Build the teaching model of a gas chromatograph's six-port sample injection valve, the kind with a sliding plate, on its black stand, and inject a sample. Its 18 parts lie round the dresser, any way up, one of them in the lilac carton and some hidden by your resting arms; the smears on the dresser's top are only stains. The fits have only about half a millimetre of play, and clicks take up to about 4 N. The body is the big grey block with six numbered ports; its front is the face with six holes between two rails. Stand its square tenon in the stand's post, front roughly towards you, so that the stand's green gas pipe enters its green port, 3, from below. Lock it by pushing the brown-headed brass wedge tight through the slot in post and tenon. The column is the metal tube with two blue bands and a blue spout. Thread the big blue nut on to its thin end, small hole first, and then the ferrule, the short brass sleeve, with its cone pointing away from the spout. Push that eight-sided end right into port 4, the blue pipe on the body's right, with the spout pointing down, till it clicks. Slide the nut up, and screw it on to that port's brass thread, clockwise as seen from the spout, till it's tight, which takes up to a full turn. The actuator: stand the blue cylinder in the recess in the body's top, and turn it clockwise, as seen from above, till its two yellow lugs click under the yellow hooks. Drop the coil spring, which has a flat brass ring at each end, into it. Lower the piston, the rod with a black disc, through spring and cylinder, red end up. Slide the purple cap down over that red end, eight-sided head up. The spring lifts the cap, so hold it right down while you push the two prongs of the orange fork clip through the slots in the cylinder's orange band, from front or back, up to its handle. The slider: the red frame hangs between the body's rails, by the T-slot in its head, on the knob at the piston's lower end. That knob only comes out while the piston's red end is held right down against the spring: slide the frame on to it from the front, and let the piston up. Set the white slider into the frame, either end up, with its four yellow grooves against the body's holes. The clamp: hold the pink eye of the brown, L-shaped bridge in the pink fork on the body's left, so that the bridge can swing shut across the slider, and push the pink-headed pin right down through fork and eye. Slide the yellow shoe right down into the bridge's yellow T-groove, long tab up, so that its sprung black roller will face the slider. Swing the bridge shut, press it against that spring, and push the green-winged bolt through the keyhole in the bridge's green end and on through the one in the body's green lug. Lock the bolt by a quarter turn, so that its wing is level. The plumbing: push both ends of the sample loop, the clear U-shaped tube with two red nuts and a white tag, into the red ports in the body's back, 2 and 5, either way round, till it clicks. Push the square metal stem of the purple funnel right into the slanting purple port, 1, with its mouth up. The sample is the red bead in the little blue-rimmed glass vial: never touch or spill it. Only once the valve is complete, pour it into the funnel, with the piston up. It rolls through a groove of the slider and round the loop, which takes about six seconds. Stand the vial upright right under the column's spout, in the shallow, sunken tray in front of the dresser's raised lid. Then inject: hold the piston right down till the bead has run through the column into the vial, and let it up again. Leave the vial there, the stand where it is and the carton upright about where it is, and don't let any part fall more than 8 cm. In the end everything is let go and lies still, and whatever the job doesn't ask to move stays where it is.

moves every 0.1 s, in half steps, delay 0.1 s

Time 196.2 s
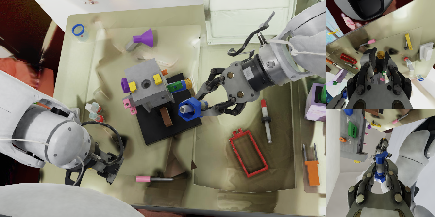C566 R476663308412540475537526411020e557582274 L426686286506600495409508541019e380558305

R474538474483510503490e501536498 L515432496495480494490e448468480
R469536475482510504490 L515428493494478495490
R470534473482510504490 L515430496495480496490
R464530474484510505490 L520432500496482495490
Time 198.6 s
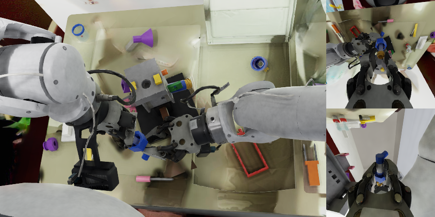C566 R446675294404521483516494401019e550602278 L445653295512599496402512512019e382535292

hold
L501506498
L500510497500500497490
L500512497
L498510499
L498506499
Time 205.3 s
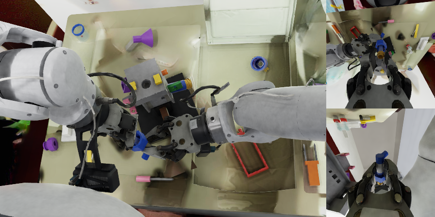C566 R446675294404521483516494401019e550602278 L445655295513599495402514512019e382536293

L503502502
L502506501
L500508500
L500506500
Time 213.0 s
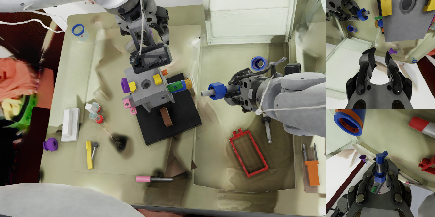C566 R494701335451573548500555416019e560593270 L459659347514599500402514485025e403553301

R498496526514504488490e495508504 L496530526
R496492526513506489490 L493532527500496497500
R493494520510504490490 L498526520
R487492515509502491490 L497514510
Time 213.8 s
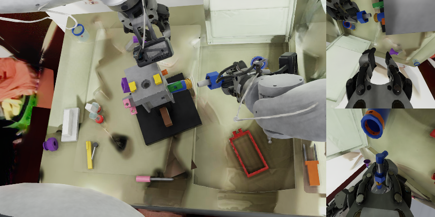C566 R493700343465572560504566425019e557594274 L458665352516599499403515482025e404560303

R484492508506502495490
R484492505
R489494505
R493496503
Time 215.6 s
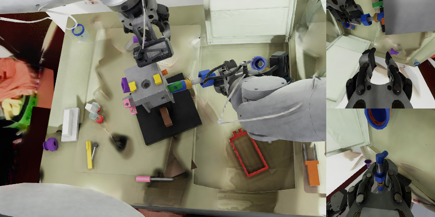C566 R489699344469571563504567426019e554595276 L458665352516599500403516482025e404560303

R488496496
R492498497
hold
hold
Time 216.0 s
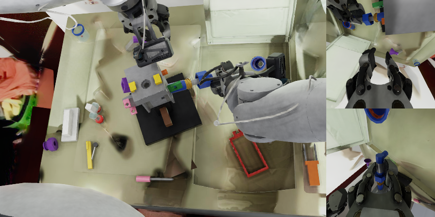C566 R487698343469571563504567426019e554595277 L458665352516599500403516482025e404560303

hold
R492496497
R488496496
R487496498
R488496496
R486496495
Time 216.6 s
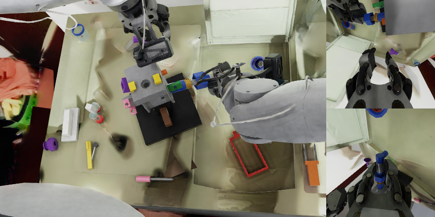C566 R486698342469571563504567426019e553595277 L458665352516599500403516482025e404560303

R486496495
R490498497
R496498499
R496498499
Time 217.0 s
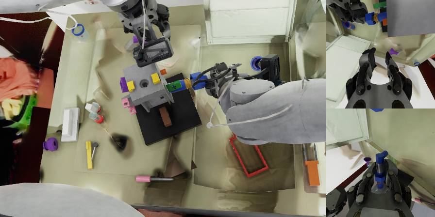C566 R484698342470571563504567426019e553595277 L458665352516599500403516482025e404560303

R497498498
R497498498
R497500498
R497500498
R497500498
R497500498
R497500498
R497500498
R497500498
R497500498
R497500498500500500514
R497500498500500500506
hold
R503500502
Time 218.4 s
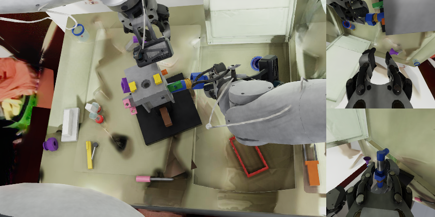C566 R483697341469571563504567426026e553595278 L458665352516599500403516482025e404560303

R503500502
R503500502
hold
R505500504
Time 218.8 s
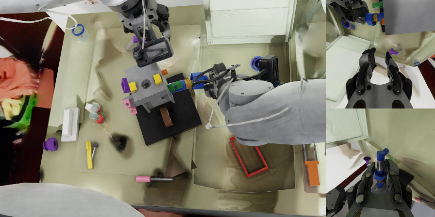C566 R483697341469571563504567426025e553594277 L458665352516599500403516482025e404560303

R505500504
R516476482
R526450457
R521464468
R511488491
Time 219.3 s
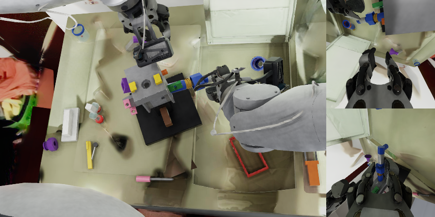C566 R486692337469571563504567426025e556591274 L458665352516599500403516482025e404560303

R507500500
R506502499
R506502499
R506502499
R506502499
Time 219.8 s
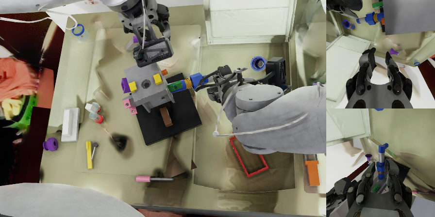C566 R486691337469571563504567426025e558590273 L458665352516599500403516482025e404560303

hold
hold
hold
hold
R490500497500492510534
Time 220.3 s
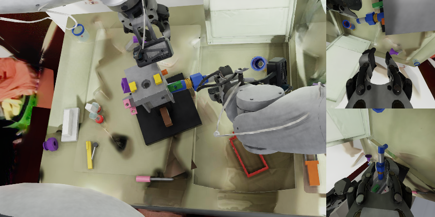C566 R487691336469571563504567426025e558590273 L458665352516599500403516482025e404560303

R481500496500484520534
R484502495499482522522
R485504497499482522505
R482502497499482522500
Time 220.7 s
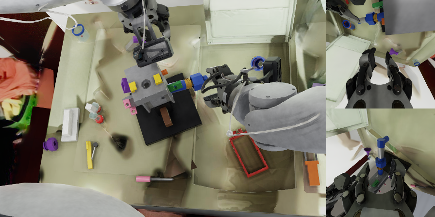C566 R482690335452566558504568427058e560591271 L458665352516599500403516482025e404560303

R482502497499482522500
R483510507501490513500
R485518514501496506500
R478516514
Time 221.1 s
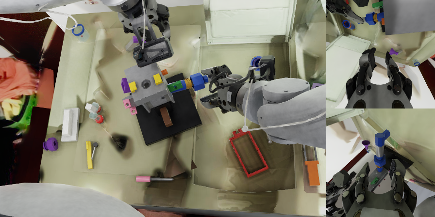C566 R479692335439559553503568427058e559594271 L458665352516599500403516482025e404560303

R482512512
R484510508
R487508508
R487508508499498502500
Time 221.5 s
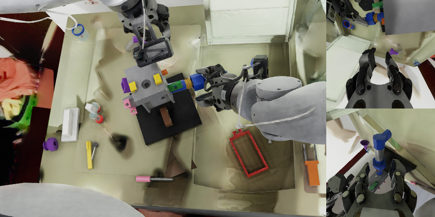C566 R476694337438559552503568427058e556597273 L458665352516599500403516482025e404560303

R486506509
R487506508
R492504504
R496502502
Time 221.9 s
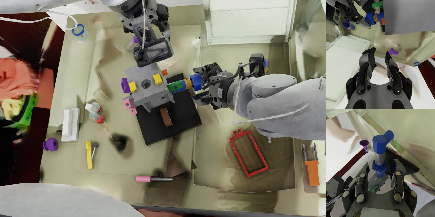C566 R474695339438559551504568427058e554598275 L458665352516599500403516482025e404560303

hold
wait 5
R497500500505500494500
R496500499509500484500
R492500497511498481500
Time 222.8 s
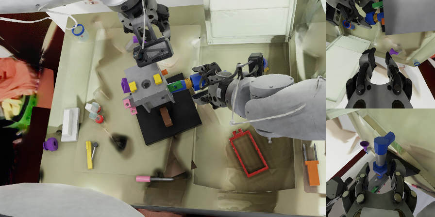C566 R474696339440560553505569428058e554598276 L458665352516599500403516482025e404560303

R491498499511498481500
R494500498505498489500
R494498498
hold
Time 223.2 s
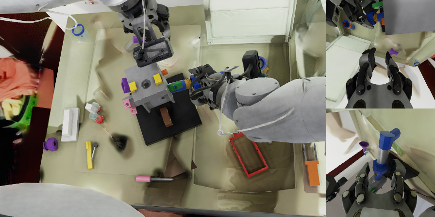C566 R472696339446562556513572432058e552596278 L458665352516599500403516482025e404560303

hold
hold
R501500498500500500460
R501500498500500500460
R501500498500500500460
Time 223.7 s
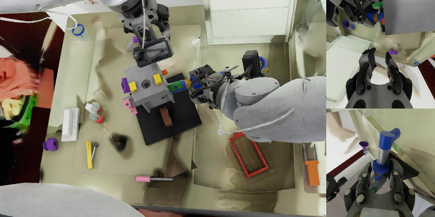C566 R472696339446563556513572432042e552596278 L458665352516599500403516482025e404560303

R500500500500500500463
R500500500500500500464
R500500500500500500464
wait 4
R498498499499500509490
R496494499495500516490
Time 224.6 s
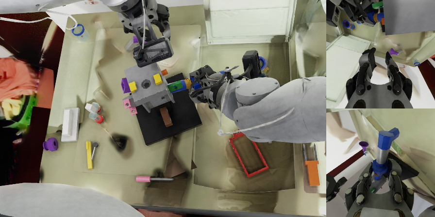C566 R472696339445562556512572432038e552597278 L458665352516599500403516482025e404560303

R499496502493500520490
R499496502493500520490
R503498502497502510490
hold
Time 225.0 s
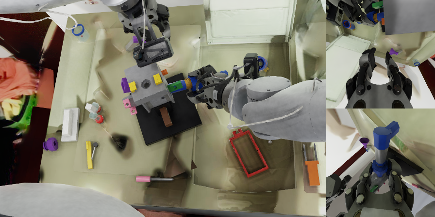C566 R471695339437557553504570429038e553599276 L458665352516599500403516482025e404560303

hold
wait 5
R498498499
R498498499501502498490
R497498498495500496490
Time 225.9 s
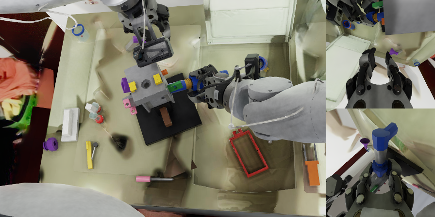C566 R471695339437556554503571429038e554599275 L458665352516599500403516482025e404560303

R495498496488496496490
R493496500488494496490
R493496500488494496490
R494498501486496495490
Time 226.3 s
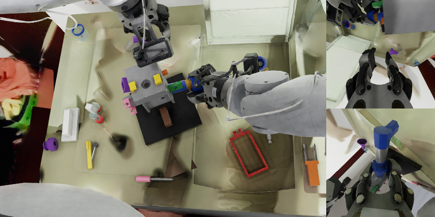C566 R471695338438562548507565424038e553597276 L458665352516599500403516482025e404560303

R494496501485496497490
R494496501491496499490
R494496501
R496498499
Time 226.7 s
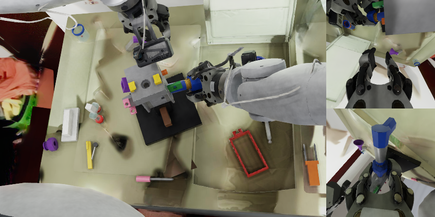C566 R471695338439567541510558419038e552595278 L458665352516599500403515482025e404560303

hold
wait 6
R497500498489498495490
R492498494477496491490
R491496499485496494490
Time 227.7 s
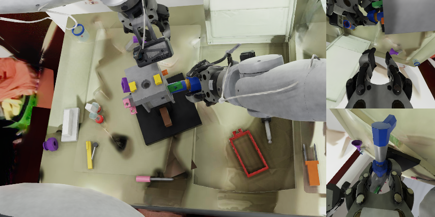C566 R470695337440571536512553416038e551594279 L458665352516599500403515482025e404560303

R496496502
hold
hold
hold
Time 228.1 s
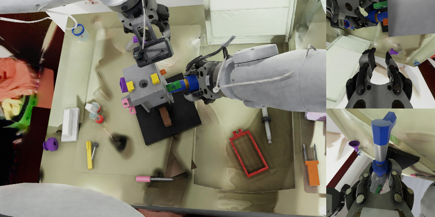C566 R469694337441574533514549414038e550592280 L458665352516599500403515482025e404560303

R500500497487496493490
R498500496474492488490
R496498499471490489490
R494498501473490490490
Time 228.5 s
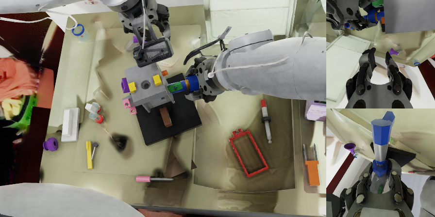C566 R470695336444580521519537409038e547590282 L458665352516599500403515482025e404560303

R496500499471490492490
R494498501471492492490
R497500500471492489490
R496500499471490489490
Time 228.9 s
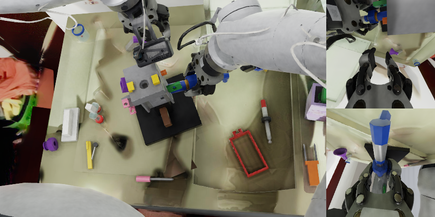C566 R470695335449586499527514405038e538590287 L458665352516599500403515482025e404560303

R494500501471492492490
R494500501471492492490
R494502501484496495490
R494502505e475500507
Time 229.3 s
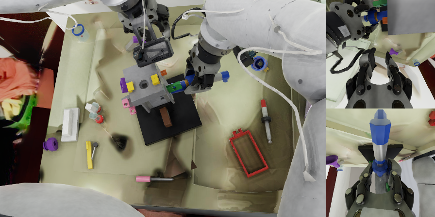C566 R470694335456587478533493406038e528592292 L458665352516599500403515482025e404560303

R494500501e489494505
R496500499
R496498499
R496498499
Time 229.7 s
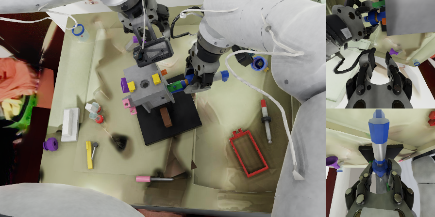C566 R470695335456587478533492406038e525592292 L458665352516599500403515482025e404560303

R496500499
R496500499
R496500499
R496500499
R496500499
R496500499
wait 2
R497500500500500500536
R497500500500500500536
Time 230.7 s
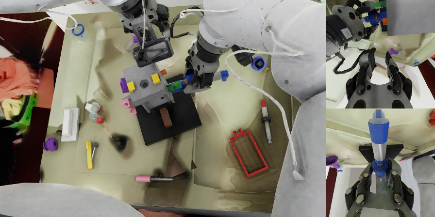C566 R470695335456587478532493406040e525592292 L458665352516599500403515482025e404560303

R500500500500498500530
R509502501500498497511
R510504503
R510504503
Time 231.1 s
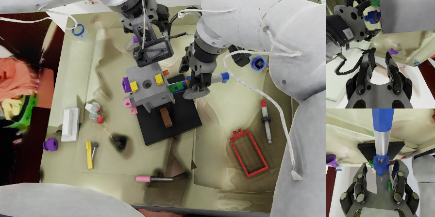C566 R468694335455586477533492406072e525592293 L458665352516599500403515482025e404560303

R512504501
R510504503
R510504503
R510504503
R512504504514504501500
R511502505528508506500
R510496500530510509500
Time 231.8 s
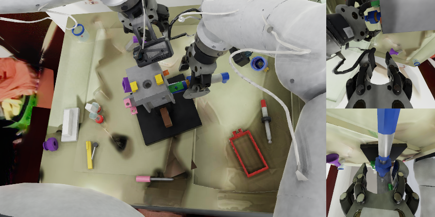C566 R468695336453587485531500405072e528591292 L458665352516599500403515482025e404560303

R510496500530510509500
R511498498530508509500
R510500497530508509500
R508500499530510509500
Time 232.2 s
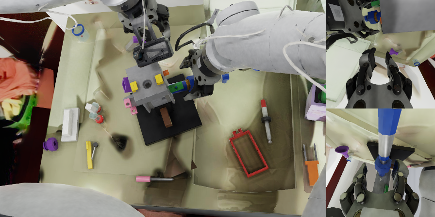C566 R468694337446584509524525406072e540588287 L458665352516599500403515482025e404560303

R510500497530510509500
R511504495527508510500
R511506495527508510500
R511506495530510509500
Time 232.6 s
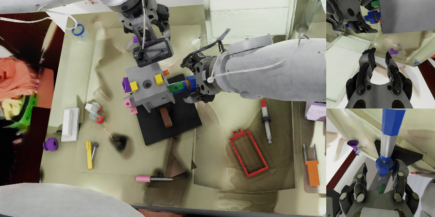C566 R468693338440574531515548414072e547590282 L458665352516599500403515482025e404560303

R509506494529510508500
R509508491529510508500
R508506496529510508500
R507508493529508508500
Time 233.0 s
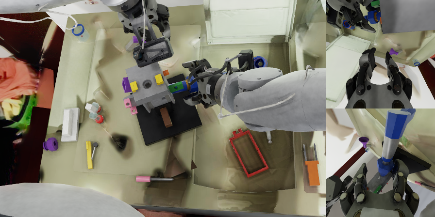C566 R468692339438559552504568427072e551595278 L458665352516599500403515482025e404560303

R506508495529508508500
R507512493515506503500
R507512493
R507504500
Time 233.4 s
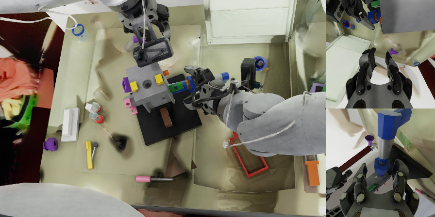C566 R469693338438547563498579438072e552600277 L458665352516599500403515482025e404560303

R504502501
R504502501
R504502501
R504502501
R504502501
R504502501
R504502501
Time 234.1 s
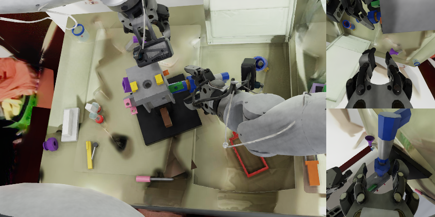C566 R469693338438547563498579438072e552601277 L458665352516599500403515482025e404560303

hold
hold
hold
hold
R500500500500500500460
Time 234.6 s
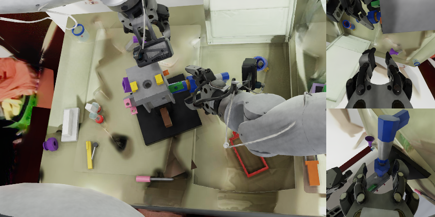C566 R469693338439548563498579438072e552601277 L458665352516599500403515482025e404560303

R500500500500500500460
R500500500500500500460
R500500500500500500460
R500498500500500500464
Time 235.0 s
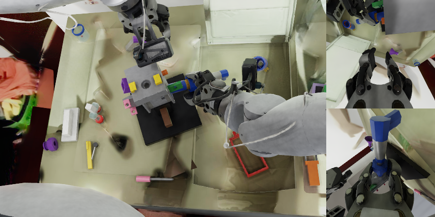C566 R469693338439548563498579438038e552600277 L458665352516599500403515482025e404560303

R500498500500500500464
R499498502500500500464
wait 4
R498500499488496496490
R498502499475492494490
R497500500471490492490
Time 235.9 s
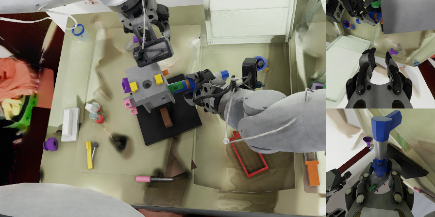C566 R469694338438553558501574433038e552599277 L458665352516599500403515482025e404560303

R499500502473490490490
R499500502473490490490
R497500500471492492490
R497500500471492492490
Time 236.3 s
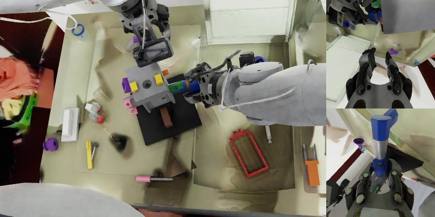C566 R469694337439568541510558419038e550593280 L458665352516599500403515482025e404560303

R497500500473490490490
R499500502473490490490
R499502502473490490490
R497502500473490490490
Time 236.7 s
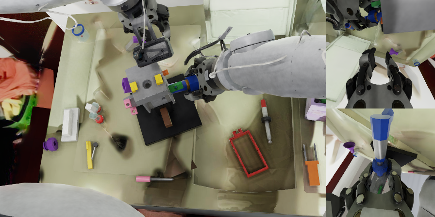C566 R469695336442579520519538409038e546589283 L458665352516599500403515482025e404560303

R497502500473490490490e465504521
R497502500473490490490e460510521
R496502502471492492490
R496502502471492492490
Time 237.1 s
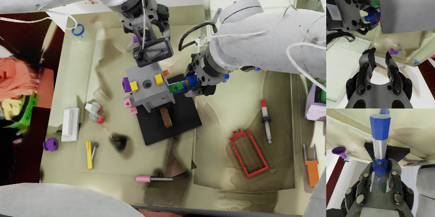C566 R470695335447585498528516405038e538589288 L458665352516599500403515482025e404560303

R496502502473492490490
R497504500473492490490
R497504500473490490490
R498504503485494494490e428504517
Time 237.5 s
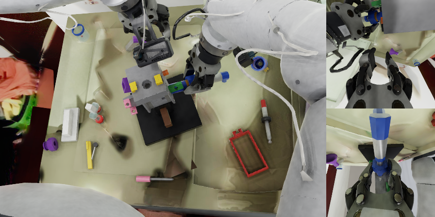C566 R470695334453585476534493406038e527593292 L458665352516599500403515482025e404560303

R498506506498496496490
R499504502
hold
hold
